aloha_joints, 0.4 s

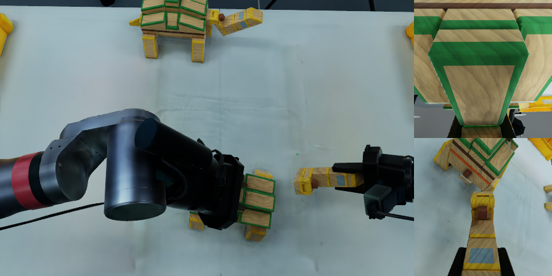R joints -3 -45 -7 -91 -99 74 131, 235 -278 97, 14 75 -64, 82 28 51, 31. L joints -50 38 -58 -118 54 61 -66, 190 -62 131, -10 -61 -79, 99 -17 1, 31. Camera 154 0 623, 29 0 -96, 2 -100 1
[-0.866, 0.670, -1.015, -2.064, 0.935, 1.065, -1.149, 0.65, -0.050, -0.783, -0.117, -1.586, -1.726, 1.298, 2.289, 0.65]

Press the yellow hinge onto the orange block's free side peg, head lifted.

[-0.866, 0.670, -1.015, -2.064, 0.935, 1.065, -1.149, 0.00, -0.112, -0.654, -0.084, -1.059, -2.007, 1.564, 2.265, 0.00]
